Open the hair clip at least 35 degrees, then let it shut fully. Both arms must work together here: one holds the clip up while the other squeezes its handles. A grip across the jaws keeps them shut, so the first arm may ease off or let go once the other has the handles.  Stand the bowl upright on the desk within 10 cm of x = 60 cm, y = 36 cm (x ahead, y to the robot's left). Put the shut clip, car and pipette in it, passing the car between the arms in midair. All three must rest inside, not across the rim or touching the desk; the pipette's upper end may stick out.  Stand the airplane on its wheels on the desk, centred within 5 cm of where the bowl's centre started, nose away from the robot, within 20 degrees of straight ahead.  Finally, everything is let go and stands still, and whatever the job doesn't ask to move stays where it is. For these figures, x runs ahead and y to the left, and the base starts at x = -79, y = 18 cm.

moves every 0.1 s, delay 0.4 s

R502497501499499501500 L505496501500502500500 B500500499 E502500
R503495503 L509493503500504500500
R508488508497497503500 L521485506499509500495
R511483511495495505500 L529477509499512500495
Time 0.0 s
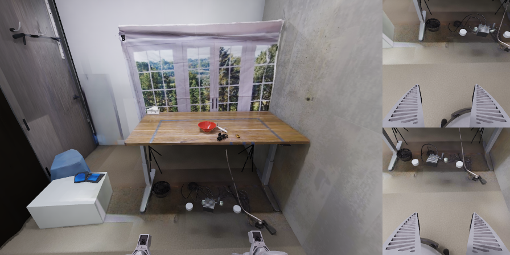C525 R559718357500586551600501500119e550614239 L450719354502587550600498499119e436614237 E500524

R520473518494493505493 L541466515501518500491
R523468521493491507493 L549460517502523501493
R528463524492491507491 L551455519503526503490
R532462523492491506495 L549454521505527505493
R532460524491490505492 L548452522508529508489
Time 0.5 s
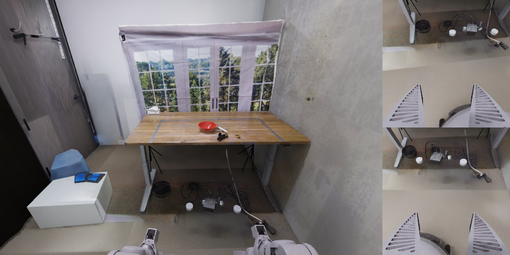C525 R561714359491589545600507505117e557614245 L461712357510587548599497484112e433613242 E500524

R535459524491491504494 L548451523511530509493
R547455526490493499490 L547450524513531512490
R546452526489493497493 L546449525515532514493
R555446532489496490488 L547446527516533515488
R546441533489497487491 L546444530518534516492
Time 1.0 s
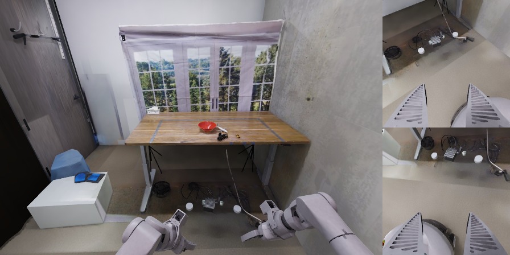C525 R568698366470592527595524521103e583607270 L491692363528585545579506439094e423609262 E500524

R548437529489499480485e500410572 L547442531519533516489
R550430529488500475490e480406573 L550440533519532515493
R560418527491501469483e473400566 L554440531517531514490
R573403530493501463488e466396559 L557440529517530512494
R587389535501501466484e489393538 L561440527516529510490e532446538
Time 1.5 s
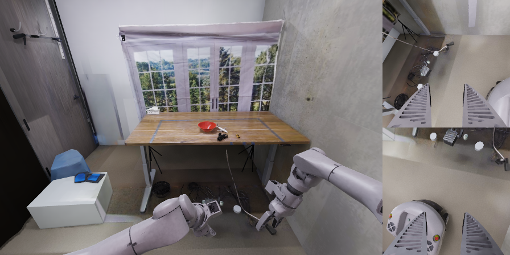C525 R582683369477597500594522527082e600580298 L519671368534583545525538411075e421592294 E500524

R597377542507500471490e510394518 L562444522514528508493
R593378543513500482487e530401496 L560450517511526507490
R570396537515498495493e540419478 L557454515510524506494
R536435525512498505492 L547462512509519503494
R520462514508498507500 L538471507507516502500
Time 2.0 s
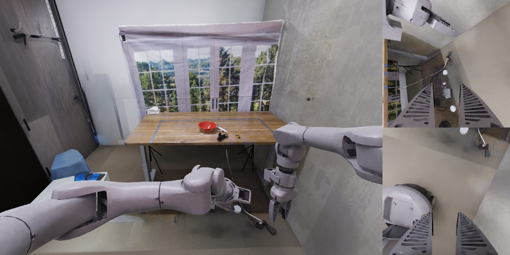C525 R597665370506599485596499529053e596554315 L546646378541579546469559426057e434566320 E500524

R514477508505498504500 L524483504504510502500
R509485506504499503500 L516488503502506501500
R503493503e503489495 L507495500501503501500
R502497502e500491498 L503498500
R498495506
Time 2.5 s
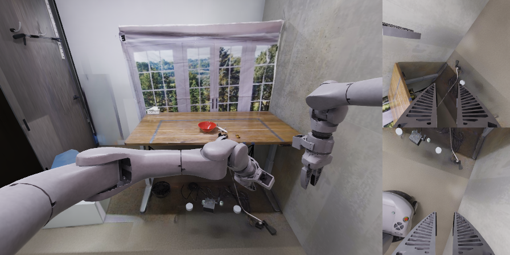C525 R623630381511599501595489531039e609526309 L569628384551576541443565451046e446550326 E500524

R498498504
hold
hold
B505500501
B510501502
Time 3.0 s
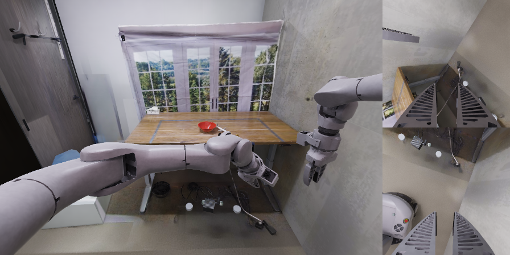C525 R625628382509599504595490531039e611522307 L572626384552575541440566454046e448547327 E500524

B515501502
B519501503
B521502503
B522502504
B522503503
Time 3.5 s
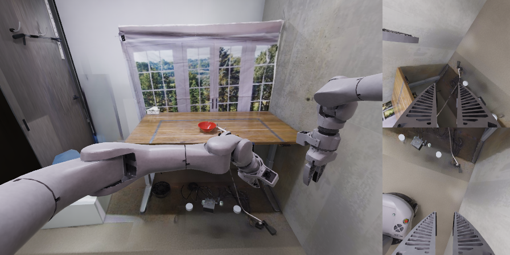C525 R625628382509599504595490531039e610522308 L572626385551576541440566454046e448547327 E500524

B522503503
B522503504
B522503504
B522503504
B522504503
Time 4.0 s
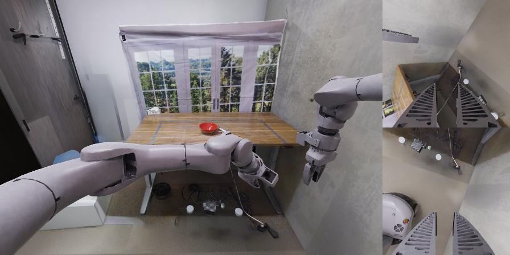C525 R627621380509599504594490531039e613516305 L575620382551576541440566454046e451541324 E500524

B522504503
B522504503
B522503504
B522503504
B522503504
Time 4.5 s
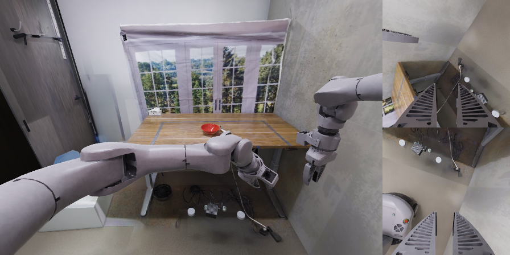C524 R626623379509599504595490530039e611518304 L574622382552576540439566455046e449543325 E500524

B522503504
B522504504
B522504503
B522504503
B522503504
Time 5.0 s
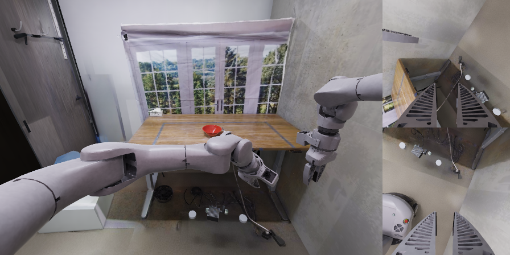C524 R626624378509599504595490530039e611519303 L574623381552576540440566455046e449544324 E500524

B522503504
B523503504
B523503503
B523504503
B522504504
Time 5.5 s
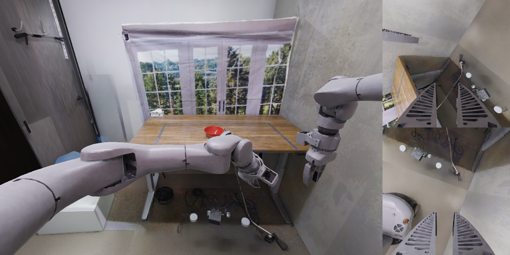C525 R625627379509599504595490531039e611522304 L573626382552576540440566454046e449547324 E500524

B522504504
B522503504
B522503504
B522503503
B522503503
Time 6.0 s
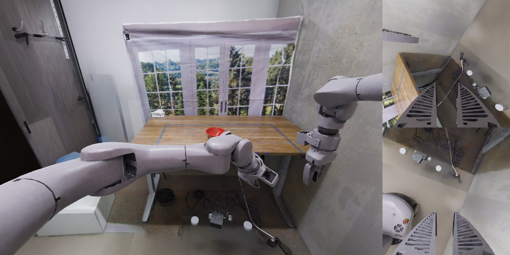C525 R622624379509599504595490530039e607518304 L570622382552576540440566455046e445543325 E500524

B522503503
B522503504
B522504504
B523504504
B523504503
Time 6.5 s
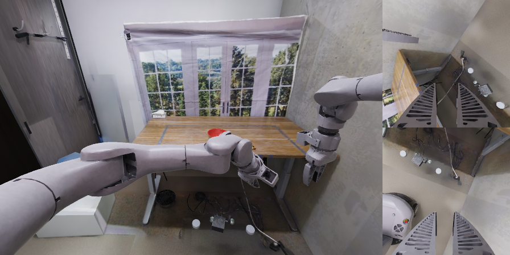C525 R626632376509599504594490531039e612526301 L574630378551576541440566454046e450551321 E500524

B523503503
B523503504
B522503504
B522503504
B522503503
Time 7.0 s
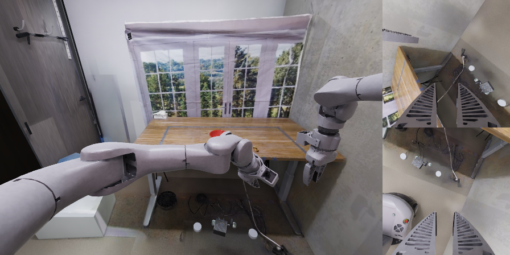C525 R630630381509599504595490531039e616524306 L578628384552576540440566454046e454549326 E500524

B522503503
B522503503
B522504504
B522504504
B522504504
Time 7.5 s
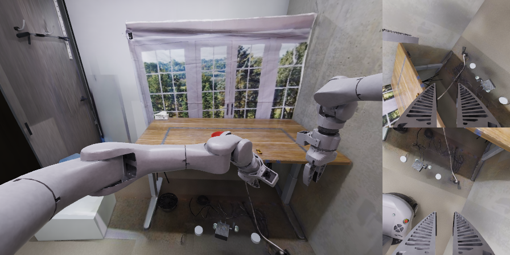C525 R626631378509599504595490531039e612526303 L574630380552576540440566454046e450551323 E500524

B522503504
B522503504
B523503503
B523503503
B523503503
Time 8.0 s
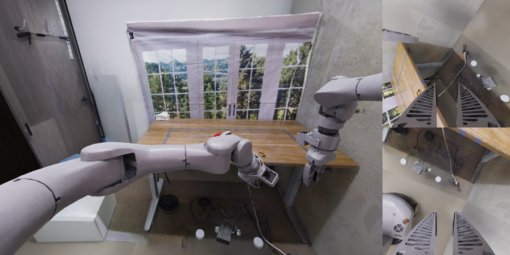C525 R628631377509599504595490530039e614526302 L576630379552576540440566454046e452551322 E500524

B523503504
B522503504
B522504504
B522504504
B522504503
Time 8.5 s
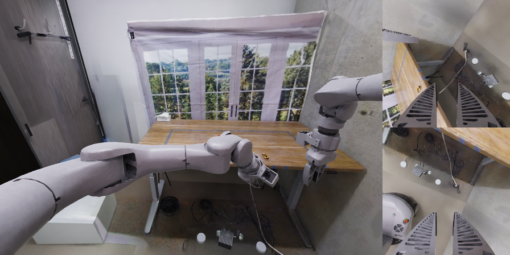C525 R623625378509599504595490530039e608519303 L571623381552576540440566455046e446544324 E500524

B522503503
B522503503
B522503504
B522503504
B523503504
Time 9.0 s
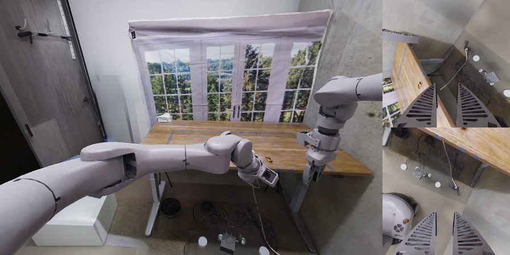C525 R629630380509599504595490530039e614524305 L577628382552576540440566455046e453549326 E500524

B523503504
B523503503
B522503503
B522503504
B522504504
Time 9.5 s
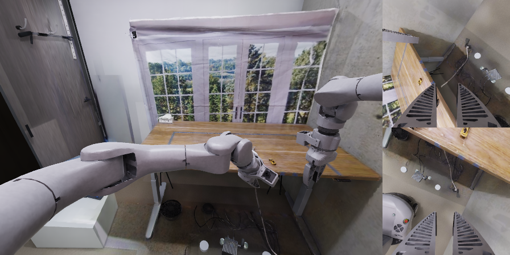C525 R627626378509599504595490530039e613520303 L575624381552576540440566454046e451545324 E500524

B522504504
B522504503
B523503503
B523503503
B523503504
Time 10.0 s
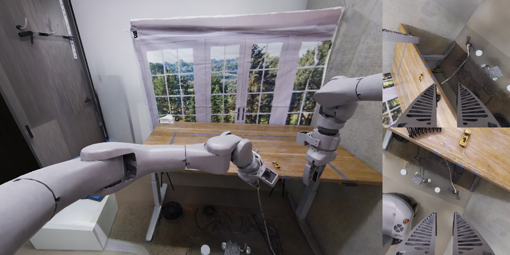C525 R631623375509599504595490531039e617518300 L579622377552576541440566454046e455543320 E500524

B522503504
B522503504
B522503504
B522503503
B522503503
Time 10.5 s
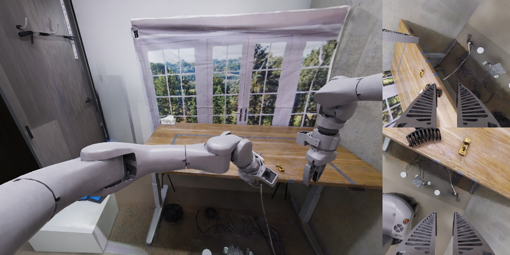C526 R629627378509599504595490531039e615521303 L577625380551576541440566454046e453546322 E500524

B523503503
B523503504
B523503504
B522503504
B522503504
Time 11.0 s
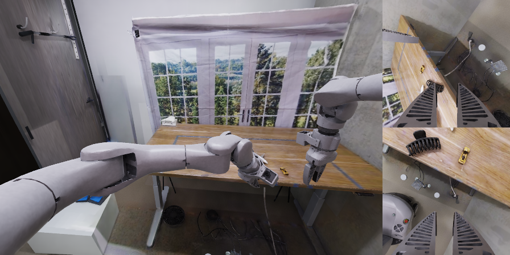C525 R626626380509599504594490533039e613520305 L574624382551576541441566453046e451545322 E500524

B522504504
B522504504
B522504503
B523503503
B523503503
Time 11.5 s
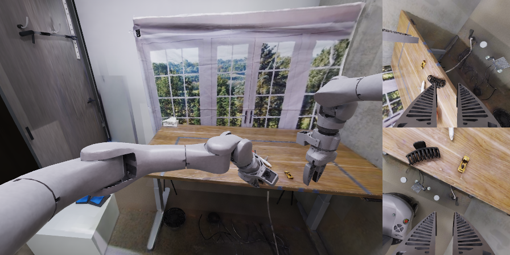C525 R629625380509599504595490530039e614519305 L577623382552576540440566455046e452544326 E500524

B523503503
B523503504
B522503504
B522503504
B522503504
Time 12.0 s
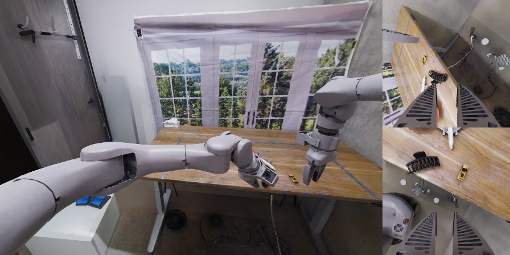C524 R627625378509599504594490532039e614519303 L575623380551576541440566454046e451544321 E500524

B522503504
B522503503
B522503503
B522503503
B523503504
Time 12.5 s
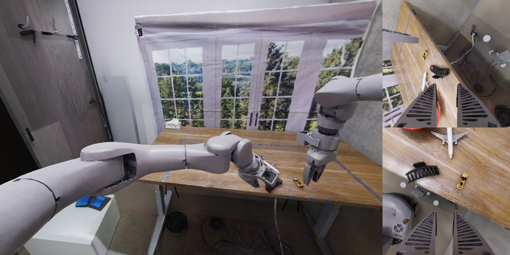C525 R628626380509599504594490532039e615520305 L576624382551576541440566454046e452545323 E500524

B523503504
B523503504
B523503504
B522503504
B522503503
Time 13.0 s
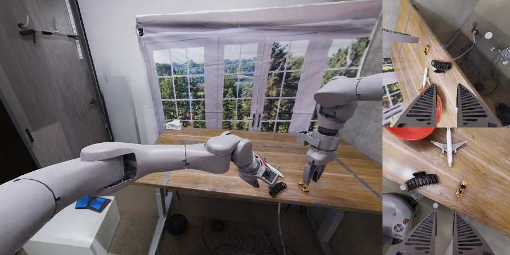C524 R626625380509599504595490531039e612520305 L574624382551576541440566454046e450545325 E500524

B522503503
B522503503
B522503504
B523503504
B523503504
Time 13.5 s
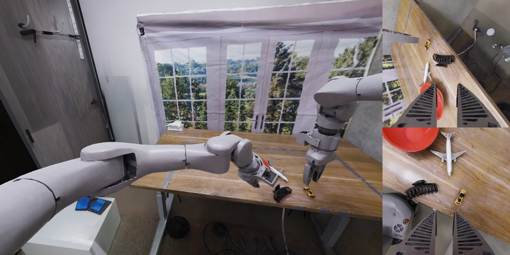C525 R628628375509599504595490531039e613522300 L576626377552576540440566454046e451547320 E500524

B523503504
B523503503
B522503503
B522503504
B522503504
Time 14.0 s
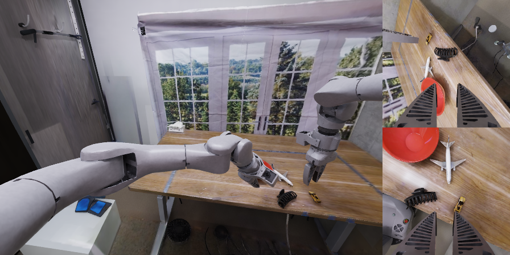C525 R626628378509599504595490531039e612522303 L574627381552576540440566454046e450547323 E500524

B522503504
B522503503
B523503503
B523503503
B523503504
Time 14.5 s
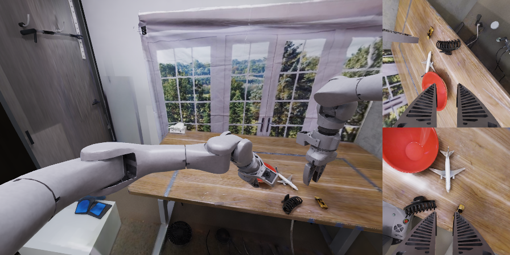C525 R628626378509599504594490531039e614521303 L576625380551576541440566454046e452546322 E500524

B523503504
B522503504
B522503504
B522503503
B522503503
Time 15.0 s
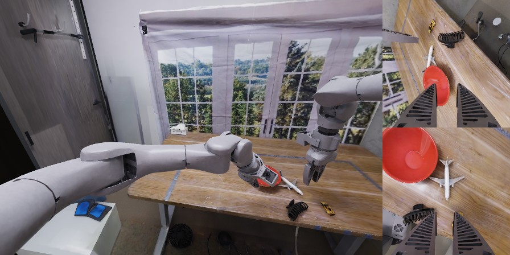C525 R626629381509599504595490531039e612524306 L574628383551576541440566454046e450549325 E500524

B523503503
B523503504
B518503503
B513503502
B508502501
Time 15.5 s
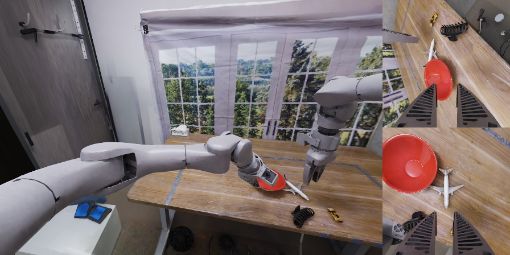C525 R626625378509599504595490531039e611519303 L574623380552576540440566454046e449544323 E500524

hold
hold
hold
hold
R501504499 L500504500
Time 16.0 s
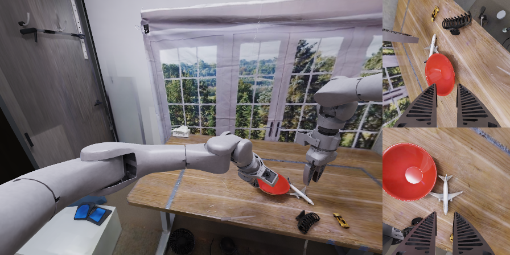C525 R632630377509599504595490530039e618524302 L580628380552576540440566455046e456549323 E500524

R502509499 L501508500
R502523499500499500500 L504519500
R502533499 L507527500
R503537498 L510530502
R504537498500499500500 L512529505
R503533499 L512524506
R501529500 L512520506
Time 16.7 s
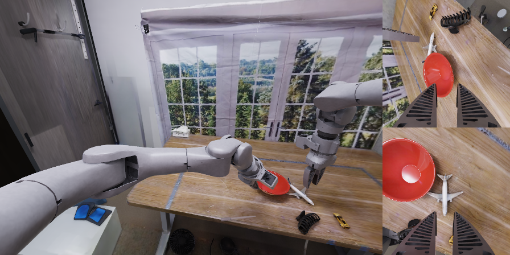C525 R633635377510599504594489531039e618527302 L581633380552575541440566455046e457551322 E500524

R501522501 L511514505
R500518501 L509512504
R499512501 L507508502
R499508501 L504506501
R499503502 L503503500
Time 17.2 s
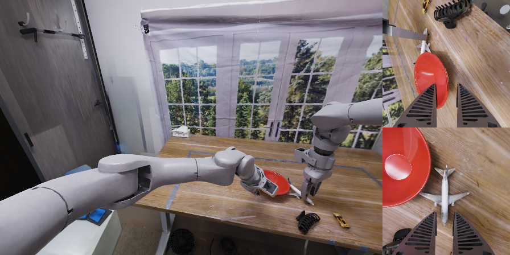C525 R635651376510599504594489532039e618535303 L586644383551576540440565454046e465556320 E500524

R499501502 L501502499
R498500502
R498499502
R498499502
R499500501
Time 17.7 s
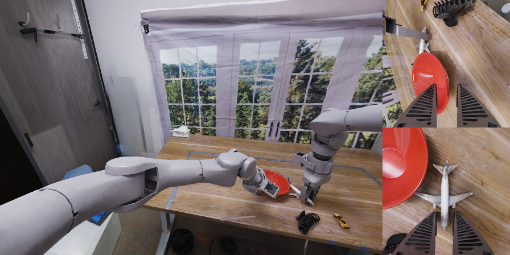C525 R636656376510599504594489532039e618538303 L588647385551576540440565454046e469557319 E500524

R499500501
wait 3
R500500500500500500491 L500500500500499499490
R500501500500500500491 L500501500500499499490
R500501500500500500466 L499501501500500500460
R500501500500500500470 L500500502500500500464
R500500500500500500485 L500500501500500500485
R500500500500500500485 L500500500500500500493
R500495500500500500485 L500494500500500500493
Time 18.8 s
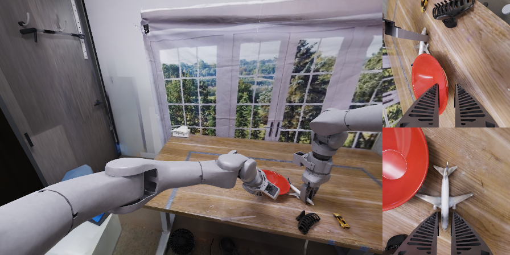C525 R636656376510599504594489532022e617538303 L588648384552575540440566454025e468557319 E500524

R500489500 L500488500500500500493
R495481504500491500490 L490479506
R493476507500483499490 L480473511
R484479515501471500490 L460479522
R481484518501462500490 L447487528
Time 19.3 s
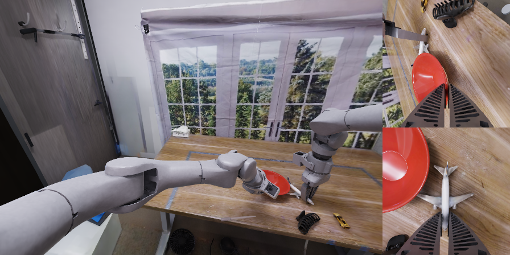C525 R635655377510599504594490532015e618537303 L588647384552575540440566454007e467557320 E500524

R478489518502458500490 L439495531
R479491518502458499490 L439498531
R480493516502458499490 L439499531
R481495515502458498490e507499492 L440498531
R481496513502458497490e507502493 L440498532
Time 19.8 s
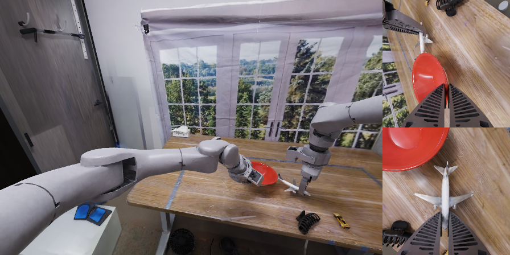C525 R629647381508599508570489571015e620529301 L572638392552575540440566454006e453552322 E500524

R481499511502459497490 L439499532e471498493
R482501509502459496490 L444502529e478501493
R485501510503459495490 L448511524
R484501511503459495490 L464517517
R483502511503459494490 L477520512
